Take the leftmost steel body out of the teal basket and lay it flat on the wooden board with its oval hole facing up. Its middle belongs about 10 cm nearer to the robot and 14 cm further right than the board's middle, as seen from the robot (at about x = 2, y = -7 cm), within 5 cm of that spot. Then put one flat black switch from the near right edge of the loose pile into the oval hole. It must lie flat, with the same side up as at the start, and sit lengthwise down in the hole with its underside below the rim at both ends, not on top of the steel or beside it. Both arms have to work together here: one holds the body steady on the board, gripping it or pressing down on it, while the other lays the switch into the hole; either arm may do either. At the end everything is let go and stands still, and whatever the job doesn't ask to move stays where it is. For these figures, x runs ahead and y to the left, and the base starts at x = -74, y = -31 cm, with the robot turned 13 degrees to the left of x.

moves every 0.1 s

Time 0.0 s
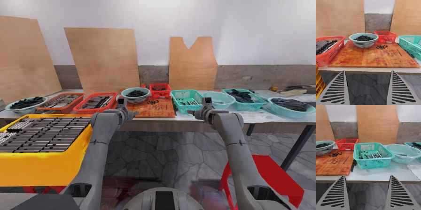C527 R567609441505540591600500495119e551591283 L451612442501545589600501499119e436591287 E500527

R500501497499499500460 L501501498499501500460 B500500502
R499501495498499501460 L502502495498501500460
R499501489497497502460 L504504490497503500460
R498502484495496502460 L506506486495504500461
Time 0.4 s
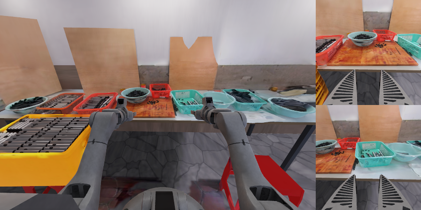C527 R566609438501543590600502498054e552592283 L452613440503548588600501496054e435591287 E500527

R499504477493495502462 L507509480493505501471
R498504474492493503486 L510509477492507501494
R499504471491492502500 L510510473491507501500
R499504468490492502500 L509511471490507502500
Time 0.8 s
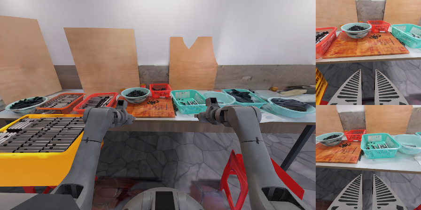C527 R564612427490554584600506508027e560592283 L455617430510559580599501487035e430590286 E500527

R499502467490491502500 L511511471490507502500
R500501467490491502500 L510511470490507502500
R504502466488491500500 L511511470489507502500
R508505460486490499500e595467504 L502513469488505505500e433455513
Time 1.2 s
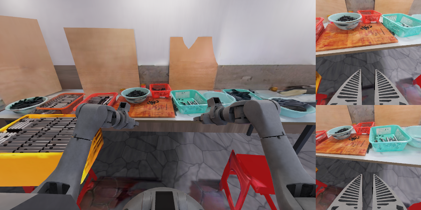C527 R559612418478561576597512519027e577589284 L462621419518567572597499477035e420585288 E500527

R509506453483489499500e592460504 L500514465486504506500e440450518
R512505450482489499500e586454503 L499516459484504507500e448450519
R515504453483489498500e574452504 L496515458483503507500e460454519
R518502459485491498500e560453504 L494515459484501507500e471460519
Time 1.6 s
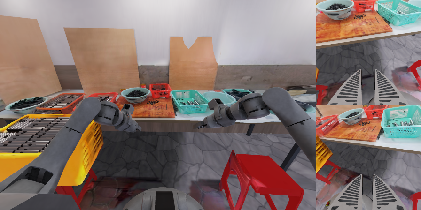C527 R556615401466574558593518532027e600578285 L467625409519577561596500471035e408574293 E500527

R521498472489494497500e543457505 L494513463484499506500e484469519
R513498480491494497500 L495510469486498506500e471443523
R507497481491492497500 L498508475488496505500
R503497478490491498500e522459512 L483501486490492505500e473408530
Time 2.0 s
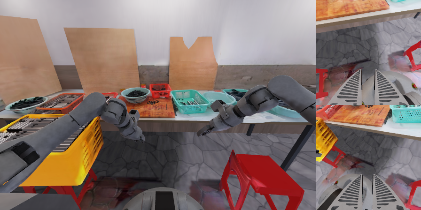C527 R557619388462583540589522540027e611564287 L472634393514589544595500470035e400554302 E500527

R505493481491492498500 L484494492492491505500e488415529
R507488488493494498500 L490490496493492504500e500429526
R504490495496496498500 L493485505498494502500e503454517
R503489497497497499500 L497482510500495501500
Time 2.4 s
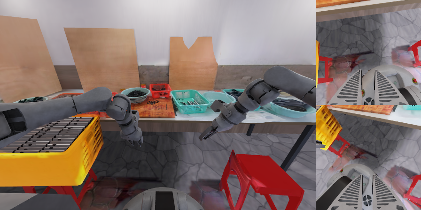C527 R558618381461588527586524545027e616552291 L469634388506593535598502478035e399531311 E500527

R500495492496496499500 L503495496496497501500
R502494494497496499500 L504498495496497501500
R502493499 L502495501
R502495499498498499500 L502496501499498500500
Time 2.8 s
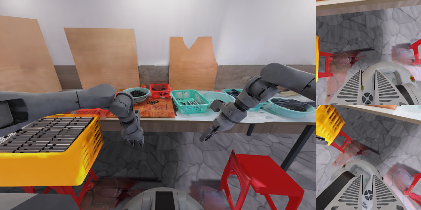C527 R558618377461590520584526548027e617546293 L470634386504595530598502481035e402525314 E500527

R501499495497498499500e502485506 L502501496497498500500e507486507
R501494500499498499500 L502500497497499501500e508484507
R499493500499498500500 L503496501499499500500
R500498498 L503498501499499500500
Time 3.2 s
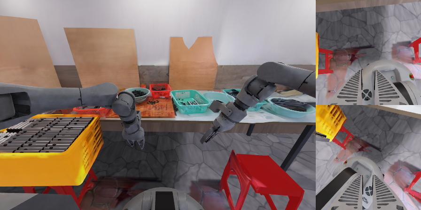C527 R557618376461591516583527550027e617542295 L471635384503596527598502482035e405520316 E500527

R500498498498498499500 L501502497498498500500e507488505
R500500496498498499500e501486504 L501502496498498501500e508484506
R500496501e502489502 L502495503
R499492506 L502496503
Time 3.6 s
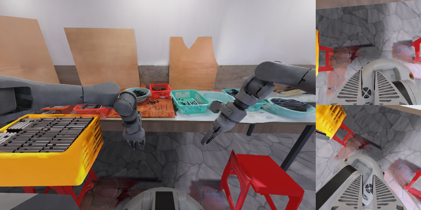C527 R558618374462591513582527550027e618539296 L471635383502597525599502484035e407517318 E500527

R498496502
R498498501
R499499501
hold
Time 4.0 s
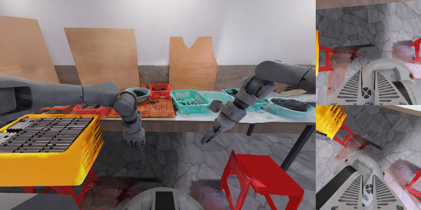C527 R558618374461591513582527551027e618539296 L471635383502597525599502484035e407517318 E500527

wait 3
B505501499
B510501498
B515502497
B519502497
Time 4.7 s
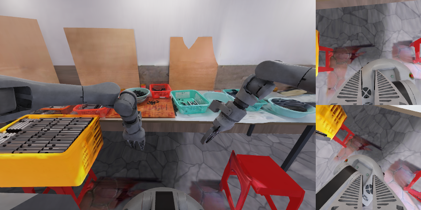C527 R558618374461591514582527551027e618539296 L471635383502597525599502484035e407517318 E500527

B520503497
B521503496
B521504496
B521504496
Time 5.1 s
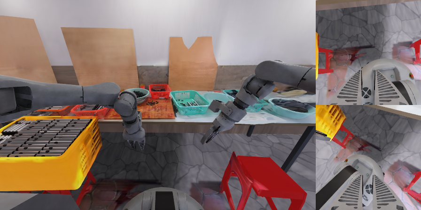C527 R558618374461591514582527551027e618539296 L471635383502597525599502484035e407517318 E500527

B521504496
B521504496
B521504496
B521504496
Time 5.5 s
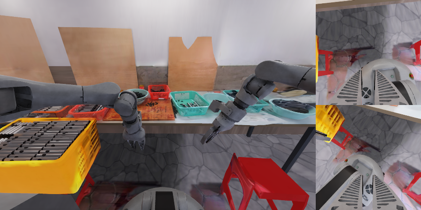C527 R558618374461591514582527551027e618539296 L471635383502597525599502484035e407517318 E500527

B521505497
B521505497
B521505496
B521504496
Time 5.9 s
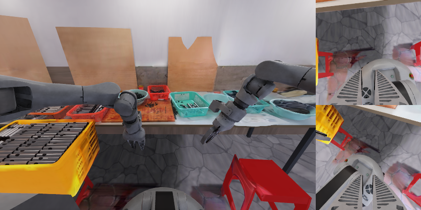C527 R558618374461591514582527551027e618539296 L471635383502597525599502484035e407517318 E500527

B521504496
B521504496
B521504496
B521504496
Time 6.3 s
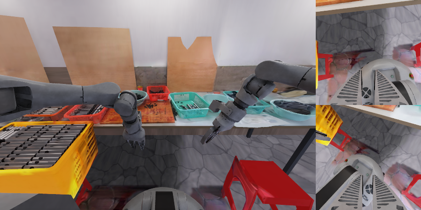C527 R558618374461591514582527551027e618539296 L471635383502597525599502484035e407517318 E500527

B521504496
B521504497
B521504496
B521505496
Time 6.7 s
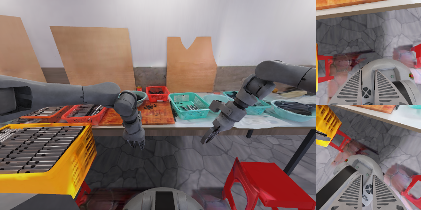C527 R558618374461591514582527551027e618539296 L471635383502597525599502484035e407517318 E500527

B521505496
B521505496
B521504496
B521504496
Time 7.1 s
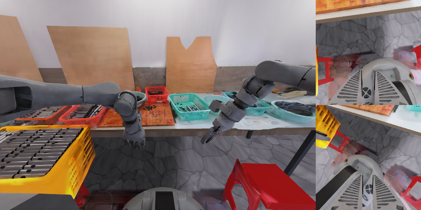C527 R558618374461591514582527551027e618539296 L471635383502597525599502484035e407517318 E500527

B521504496
B521504497
B521504497
B521504496
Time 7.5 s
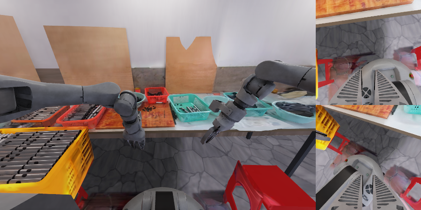C527 R558618374461591514582527551027e618539296 L471635383502597525599502484035e407517318 E500527

B521504496
B521504496
B521505496
B521505496
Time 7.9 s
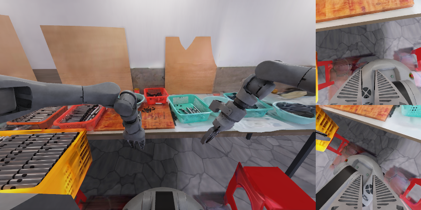C527 R558618374461591514582527551027e618539296 L471635383502597525599502484035e407517318 E500527

B521505496
B521504496
B521504497
B521504496
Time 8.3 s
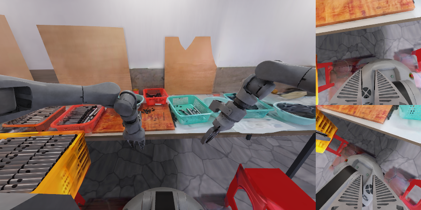C527 R558618374461591514582527551027e618539296 L471635383502597525599502484035e407517318 E500527

B521504496
B521504496
B521504496
B521504496
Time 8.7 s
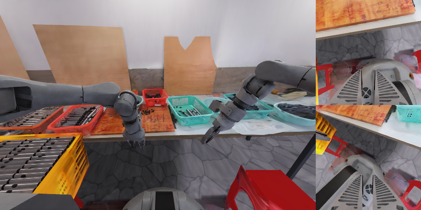C527 R558618374461591514582527551027e618539296 L471635383502597525599502484035e407517318 E500527

B521505496
B521505496
B521505497
B521504497
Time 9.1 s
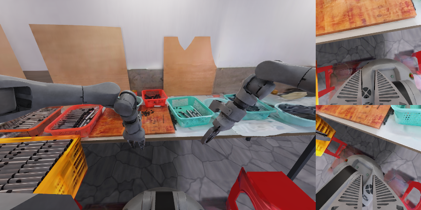C527 R558618374461591514582527551027e618539296 L471635383502597525599502484035e407517318 E500527

B521504496
B521504496
B521504496
B521504496
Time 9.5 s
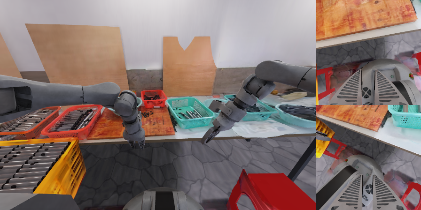C527 R558618374461591514582527551027e618539296 L471635383502597525599502484035e407517318 E500527

B521504496
B521504496
B521505496
B521505496
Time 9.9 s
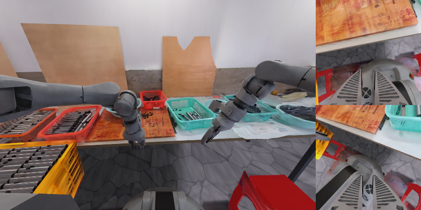C527 R558618374461591514582527551027e618539296 L471635383502597525599502484035e407517318 E500527

B521505497
B521504497
B521504496
B521504496
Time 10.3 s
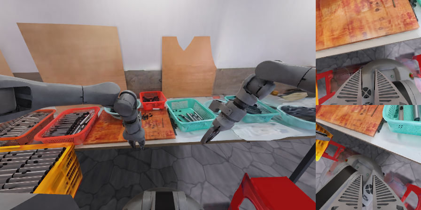C527 R558618374461591514582527551027e618539296 L471635383502597525599502484035e407517318 E500527

B521504496
B521504496
B521504496
B521504496
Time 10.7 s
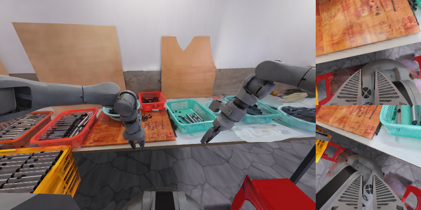C527 R558618374461591514582527551027e618539296 L471635383502597525599502484035e407517318 E500527

B521504496
B521504496
B521504496
B521504496
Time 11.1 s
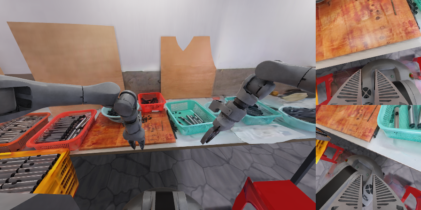C527 R558618374461591514582527551027e618539296 L471635383502597525599502484035e407517318 E500527

B521504496
B521504496
B521504496
B521504497
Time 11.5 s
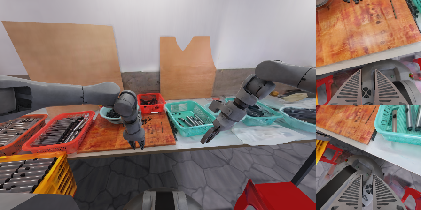C527 R558618374461591514582527551027e618539296 L471635383502597525599502484035e407517318 E500527

B521504497
B521504496
B521504496
B521504496
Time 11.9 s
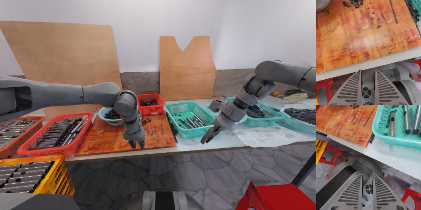C527 R558618374461591514582527551027e618539296 L471635383502597525599502484035e407517318 E500527

B521504496
B521503496
B521503496
B521503496
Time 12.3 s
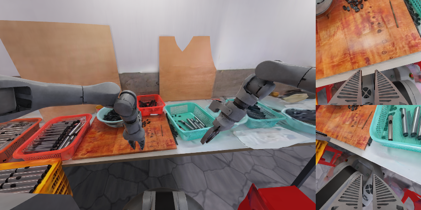C527 R558618374461591514582527551027e618539296 L471635383502597525599502484035e407517318 E500527

B521503496
B521503496
B521503497
B521503496
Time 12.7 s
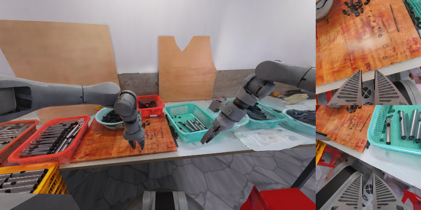C527 R558618374461591514582527551027e618539296 L471635383502597525599502484035e407517318 E500527

B521503496
B521502496
B521502496
B521502497
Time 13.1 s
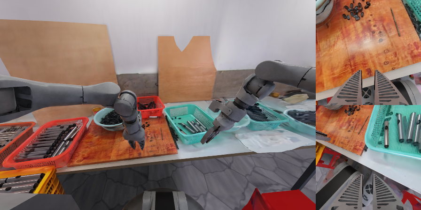C527 R558618374461591514582527551027e618539296 L471635383502597525599502484035e407517318 E500527

B521502496
B521502496
B521501496
B521501496
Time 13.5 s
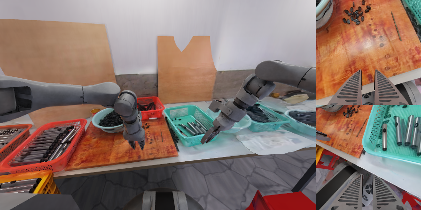C527 R558618374461591514582527551027e618539296 L471635383502597525599502484035e407517318 E500527

B521501496
B522501496
B522501496
B522501496
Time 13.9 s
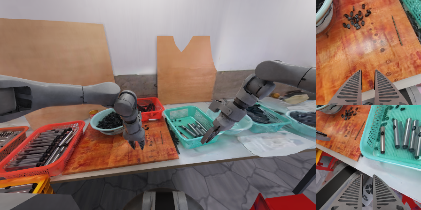C527 R558618374461591514582527551027e618539296 L471635383502597525599502484035e407517318 E500527

B522500497
B521500497
B521500496
B521500496
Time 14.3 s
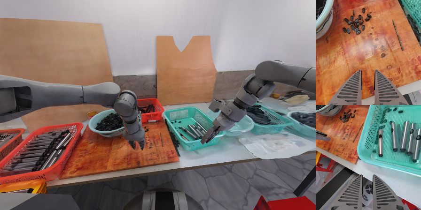C527 R558618374461591514582527551027e618539296 L471635383502597525599502484035e407517318 E500527

B521501496
B522501496
B522501496
B522501496
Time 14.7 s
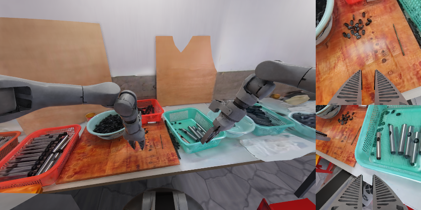C527 R558618374461591514582527551027e618539296 L471635383502597525599502484035e407517318 E500527

B522500496
B521500496
B521500496
B521500496
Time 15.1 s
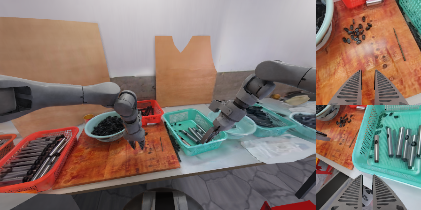C527 R558618374461591514582527551027e618539296 L471635383502597525599502484035e407517318 E500527

B521501496
B522501497
B522501497
B522501496
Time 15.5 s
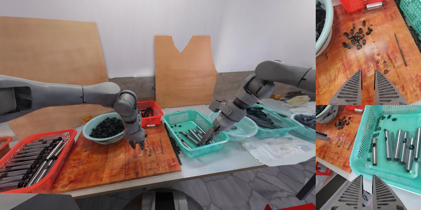C527 R558618374461591514582527551027e618539296 L471635383502597525599502484035e407517318 E500527

B522500496
B521500496
B521500496
B521500496
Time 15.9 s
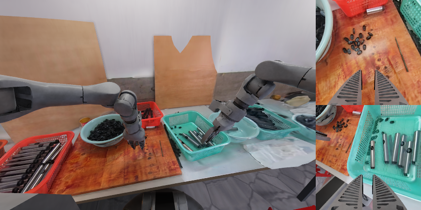C527 R558618374461591514582527551027e618539296 L471635383502597525599502484035e407517318 E500527

B516500498
B512500499
B507499499
hold
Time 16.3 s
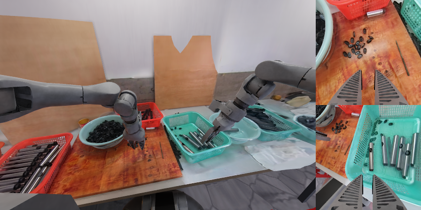C527 R558618374461591514582527551027e618539296 L471635383502597525599502484035e407517318 E500527

hold
hold
hold
R498504503 L500501506500501499485
R495508506 L500503512499501499485
